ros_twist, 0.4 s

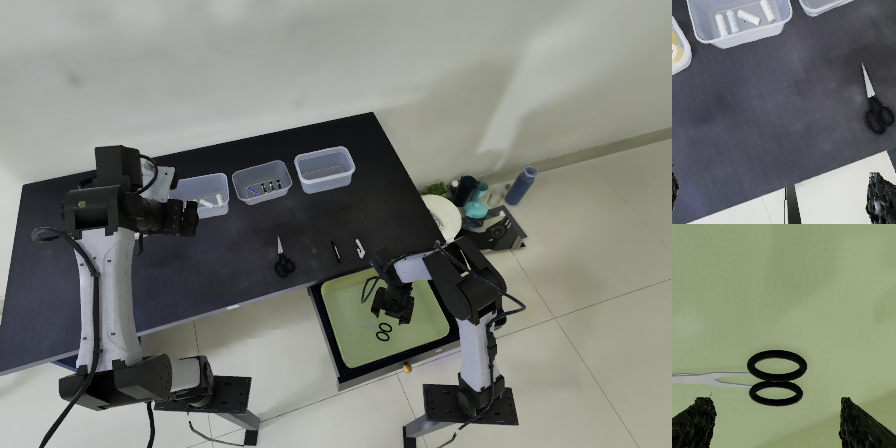R 234 -146 -91, -16 3 -99, -29 -96 2, 63. L 278 352 316, 51 0 -86, -2 -100 -1, 94. Camera -138 17 960, 55 0 -84, 3 -100 2

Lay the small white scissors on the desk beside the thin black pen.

right_twist: {linear: {x: 0.002, y: 0.001, z: -0.001}, angular: {x: 0.01, y: 0.01, z: 0.00}}
right_gripper: {position: 0.063}
left_twist: {linear: {x: 0.000, y: 0.000, z: 0.000}, angular: {x: 0.00, y: 0.00, z: 0.00}}
left_gripper: {position: 0.094}
